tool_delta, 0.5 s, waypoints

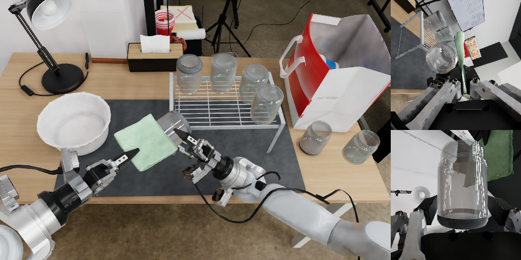R -38 578 410, -76 -62 19, 47 -73 -49, 75. L -102 527 318, 67 14 73, 34 -93 -13, 6. Camera 857, 3 81 58, 100 -4 0

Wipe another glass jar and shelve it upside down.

R500502502499500500459 L500497500501500500494
